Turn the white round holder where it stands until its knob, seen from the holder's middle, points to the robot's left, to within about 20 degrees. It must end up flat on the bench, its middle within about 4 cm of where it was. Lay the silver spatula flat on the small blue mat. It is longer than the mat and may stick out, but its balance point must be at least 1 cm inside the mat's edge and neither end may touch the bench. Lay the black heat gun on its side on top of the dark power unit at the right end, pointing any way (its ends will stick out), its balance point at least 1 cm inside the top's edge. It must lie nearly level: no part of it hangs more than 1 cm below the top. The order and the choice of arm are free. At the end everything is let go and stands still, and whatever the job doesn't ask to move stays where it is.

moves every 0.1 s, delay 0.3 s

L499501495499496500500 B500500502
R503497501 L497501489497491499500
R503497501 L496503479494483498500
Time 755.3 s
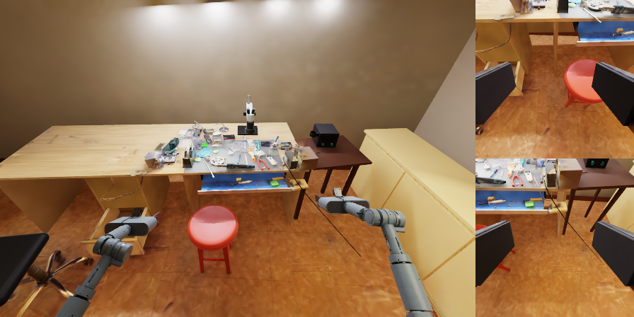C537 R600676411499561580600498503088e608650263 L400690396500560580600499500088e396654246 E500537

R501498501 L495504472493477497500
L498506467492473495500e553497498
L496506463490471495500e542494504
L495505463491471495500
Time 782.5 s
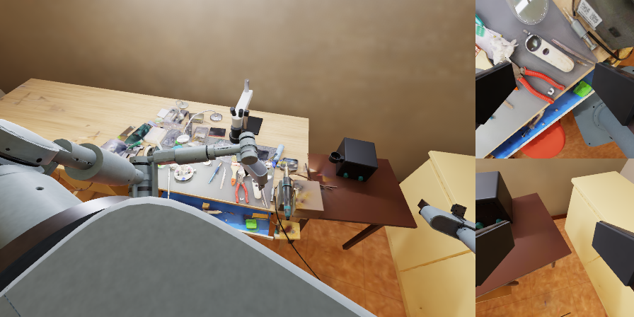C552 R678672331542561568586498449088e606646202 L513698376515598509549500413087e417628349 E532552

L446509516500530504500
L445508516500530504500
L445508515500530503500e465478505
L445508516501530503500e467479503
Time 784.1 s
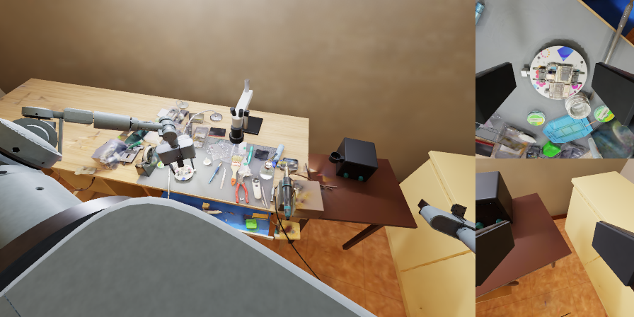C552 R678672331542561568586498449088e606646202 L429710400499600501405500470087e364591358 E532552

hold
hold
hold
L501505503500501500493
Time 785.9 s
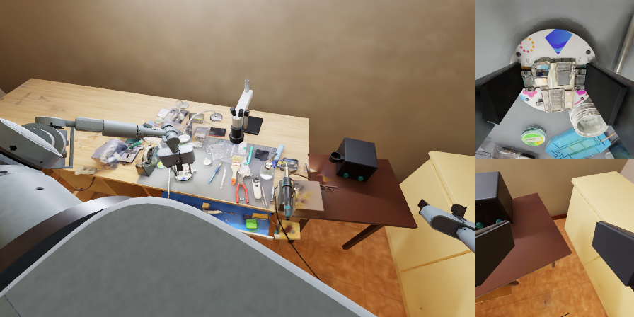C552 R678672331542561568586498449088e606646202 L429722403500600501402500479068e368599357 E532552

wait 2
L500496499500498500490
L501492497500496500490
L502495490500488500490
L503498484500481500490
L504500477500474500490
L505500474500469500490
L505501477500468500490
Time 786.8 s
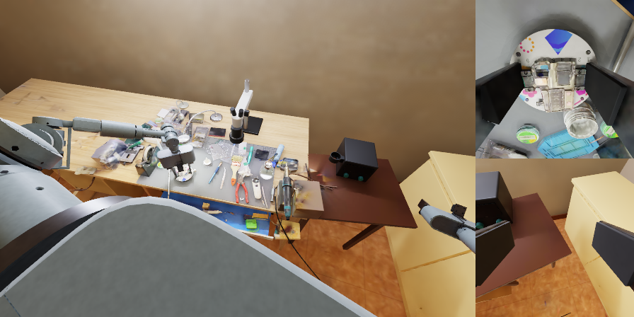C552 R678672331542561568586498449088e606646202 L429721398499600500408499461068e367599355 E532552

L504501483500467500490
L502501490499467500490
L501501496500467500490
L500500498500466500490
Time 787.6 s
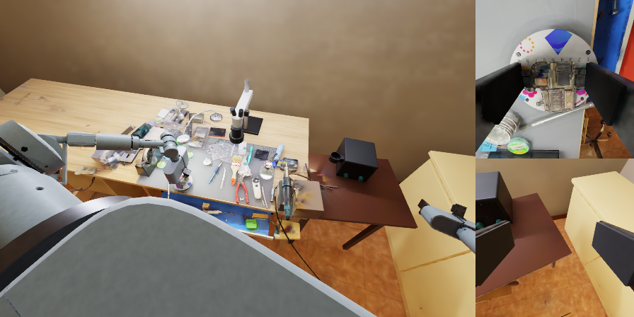C552 R678672331542561568586498449088e606646202 L431721388499600500487500401068e364608346 E532552

L500500504500466499490
L499501508500466500490
L498501511500467500490
L498500516500467500490
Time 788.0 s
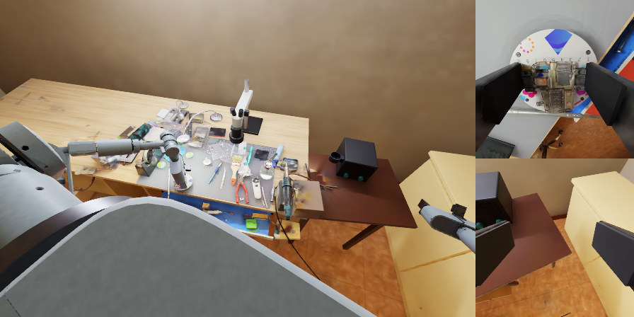C552 R678672331542561568586498449088e606646202 L431720389499600500538501408068e365614340 E532552

L497500517500466500490
L499500517500469499490
L498500516500473499490
L498499513501479500490
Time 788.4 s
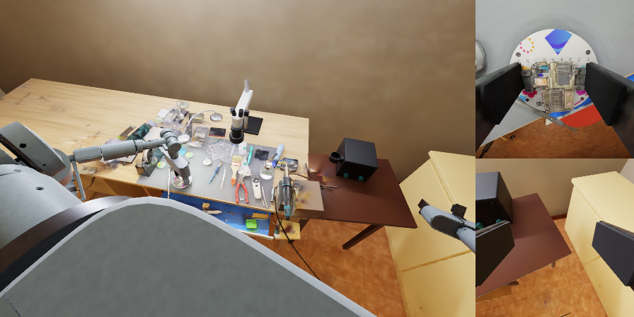C552 R678672331542561568586498449088e606646202 L429721393498600499576501434068e368619337 E532552

L499499510500484500490
L500504506500490500490
L501507503500496500490
L501505500500499500514
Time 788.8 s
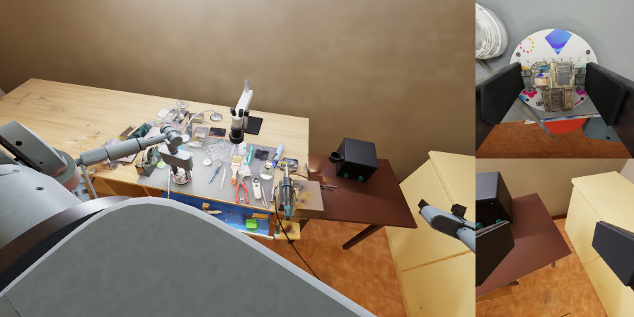C552 R678672331542561568586498449088e606646202 L428721400499600499595501470068e373624335 E532552

L501501501500499500513
hold
hold
hold
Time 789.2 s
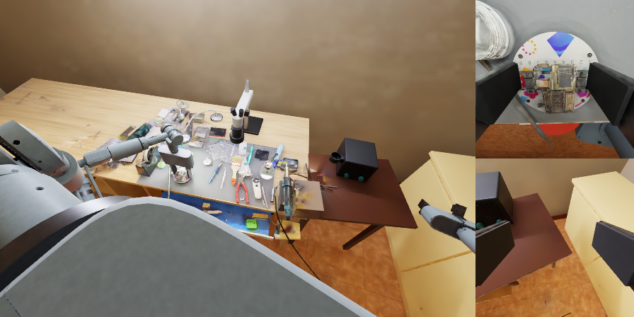C552 R678672331542561568586498449088e606646202 L428722402499600500597501474081e375625335 E532552

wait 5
L499492499
L499485499
L493486495502495499465
L486488491502491499465
L477495481502486500482
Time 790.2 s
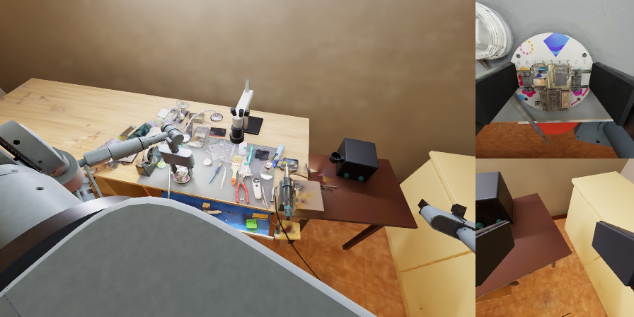C552 R678672331542561568586498449088e606646202 L429720401499600500596501474081e373624334 E532552

L470500476503480500500
L471501475503482500500
L474501478503485501500
L482501485502489500500
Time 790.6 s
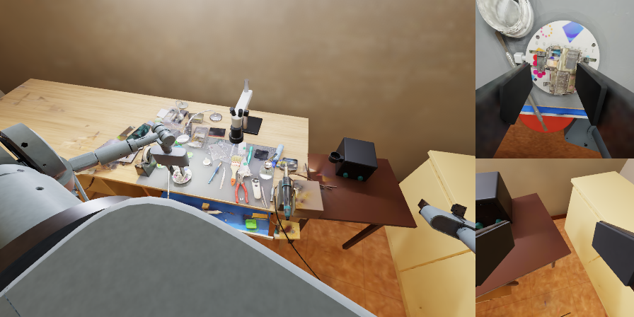C552 R678672331542561568586498449088e606646202 L420716395500600504600500497047e366624326 E532552

L488501490501493500500
L494501495500497500500
L499501498
hold
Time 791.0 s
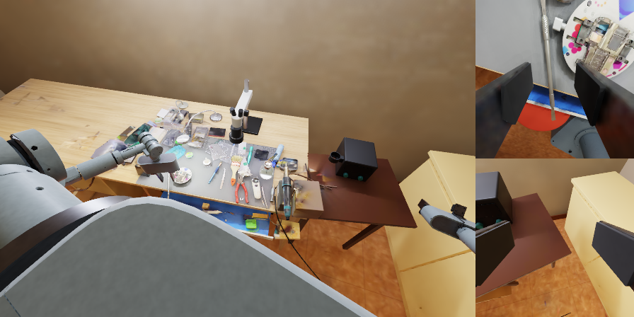C552 R678672331542561568586498449088e606646202 L412716388499600507599500513047e361625315 E532552

hold
L501506494497498500475
L502514487494497500475
L502518491495498499491
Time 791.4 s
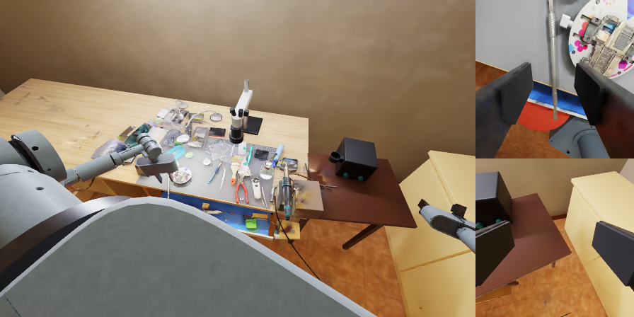C552 R678672331542561568586498449088e606646202 L411717388498600507599501515047e360626313 E532552

L501520496497499499500
L500515498
L500510499
L500505500500500500477
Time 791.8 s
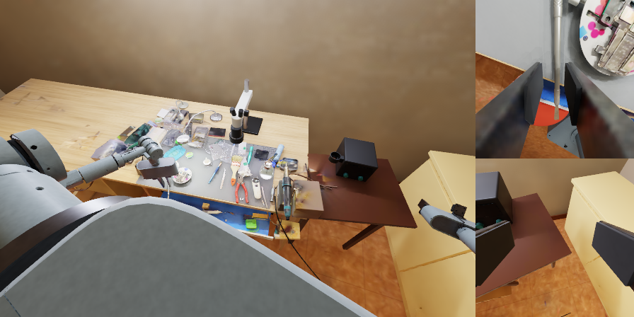C552 R678672331542561568586498449088e606646202 L411724384499600500598501519023e362627313 E532552

L500501500500500500477
L500500500500500500491
L500500500500500500491
L500500500500500500491
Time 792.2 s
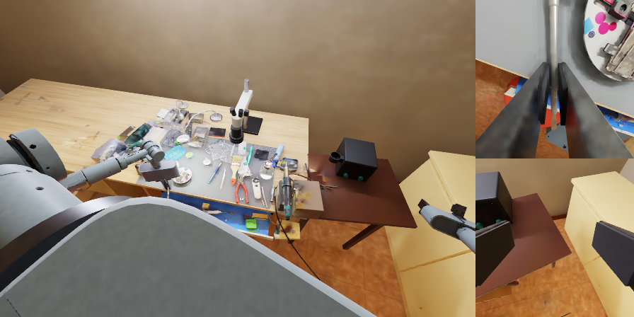C552 R678672331542561568586498449088e606646202 L412726384499600500598501519009e363628314 E532552

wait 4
L500491500
L500482501
L498468512500494500491
L495458522501489500491
L494453533501484500491
L493451540501480500491
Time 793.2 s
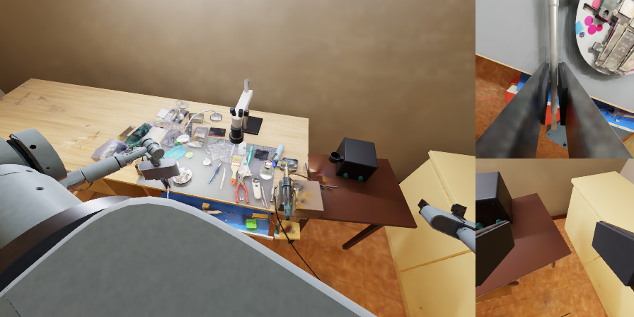C552 R678672331542561568586498449088e606646202 L411720384498600498597502522009e363627316 E532552

L496455549501478500491
L497462554501477500491
L503475560501477499491
L507486564501476499491
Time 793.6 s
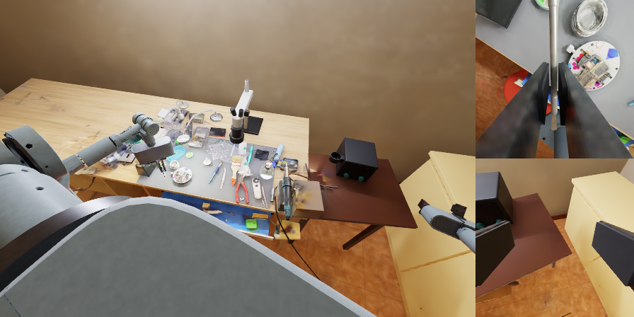C552 R678672331542561568586498449088e606646202 L408702397498600499589502545009e365624324 E532552

L509492556501480499491e539493540
L508501545500485500491e535493533
L508501531500490500491
L506499519500493499491
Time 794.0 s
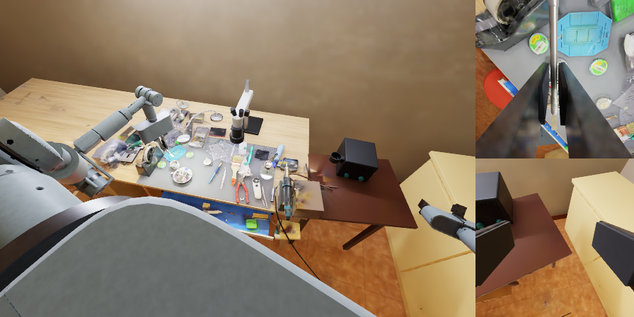C552 R678672331542561568586498449088e606646202 L408693425499600499565501576009e378620343 E532552

L502500509500497499491
L501499503
hold
hold
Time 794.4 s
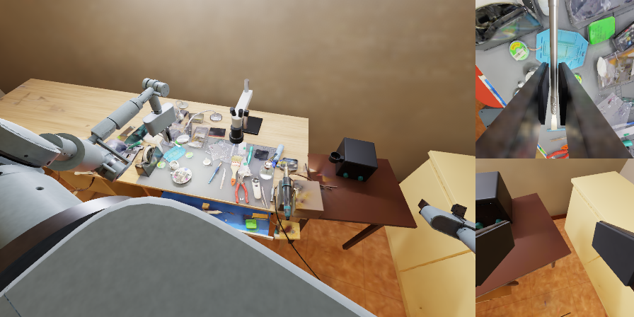C552 R678672331542561568586498449088e606646202 L410693434499600499556501583009e386618351 E532552

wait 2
L500507501
L500515501
L500527502
L500537503
L501537501
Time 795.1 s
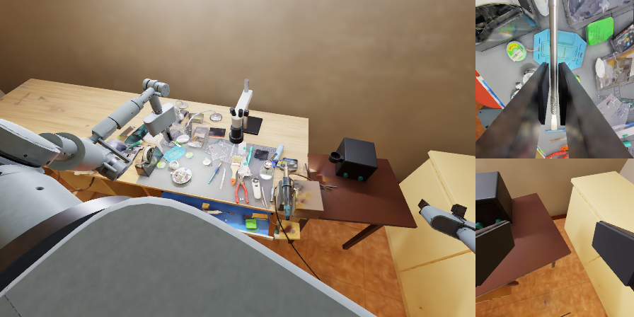C552 R678672331542561568586498449088e606646202 L410696434500600499556501583009e388618351 E532552

L500535501
L500533500
L501531499
L501523499
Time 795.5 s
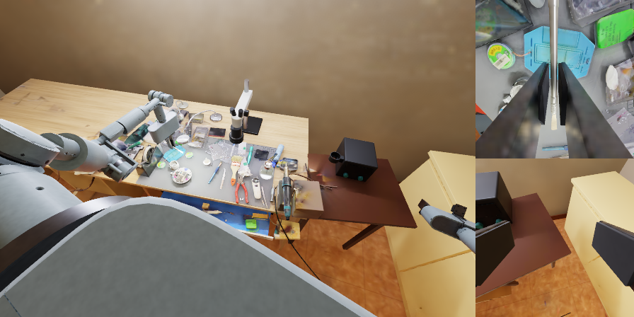C552 R678672331542561568586498449088e606646202 L410712436500600499556501583009e392620352 E532552

L500515500
L500511500
L501508500e504503498
L500504500501500500515
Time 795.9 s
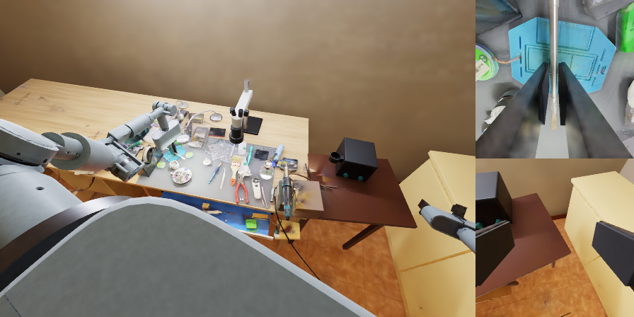C552 R678672331542561568586498449088e606646202 L410723436500600499556501583009e396620353 E532552

L500500500501500500515e499503497
L501500500500500500507
hold
hold
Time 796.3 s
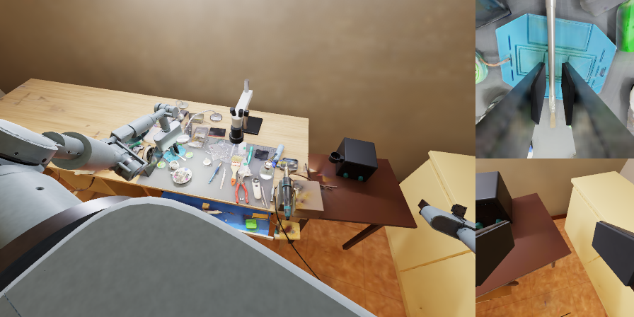C552 R678672331542561568586498449088e606646202 L411724437499600501557500582024e398621353 E532552

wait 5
L500492500
L500485500
L500473500
L499462501
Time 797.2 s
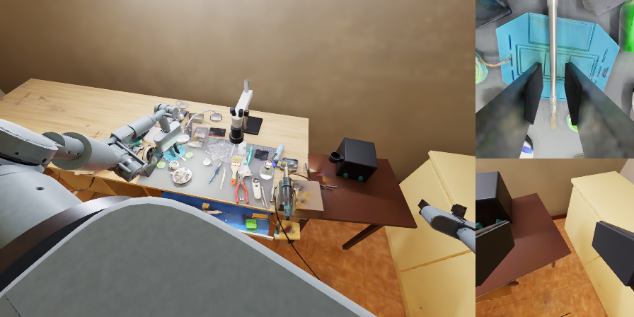C552 R678672331542561568586498449088e606646202 L411724436499600500557501582024e397621353 E532552

L499463501
L500466502
L499476501
L500485501
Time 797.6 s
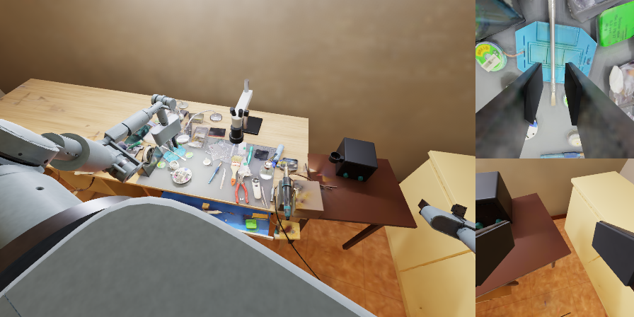C552 R678672331542561568586498449088e606646202 L412709436499600500557501582024e393620352 E532552

L500493501
hold
hold
hold
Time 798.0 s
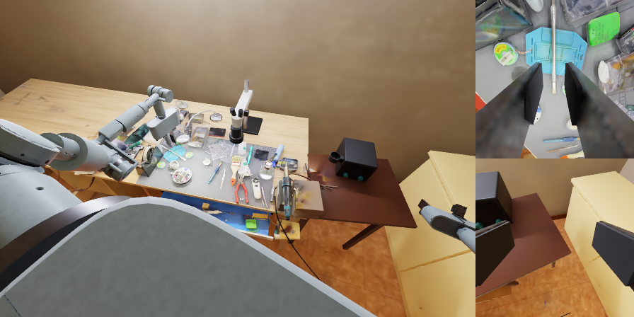C552 R678672331542561568586498449088e606646202 L412702436499600500557500582024e391619351 E532552

hold
hold
hold
hold
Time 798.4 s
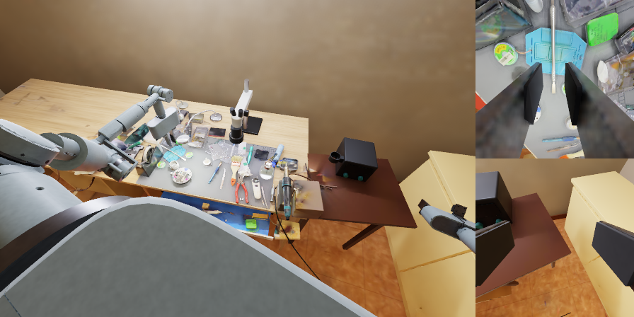C552 R678672331542561568586498449088e606646202 L411702436499600500557500582024e390619351 E532552

hold
hold
hold
hold
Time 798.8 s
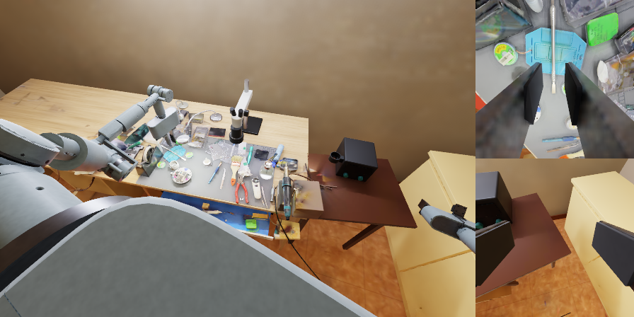C552 R678672331542561568586498449088e606646202 L411702436499600500557500582024e390619351 E532552

hold
hold
hold
hold
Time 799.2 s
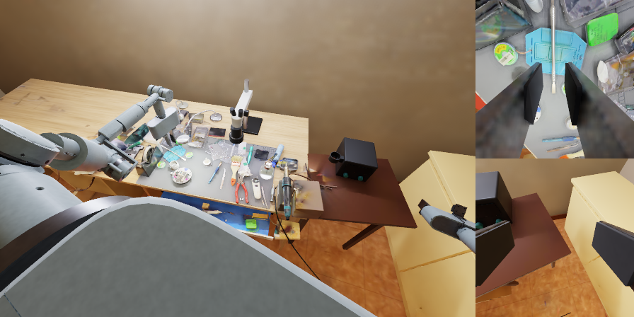C552 R678672331542561568586498449088e606646202 L411702436499600500557500582024e390619351 E532552

done
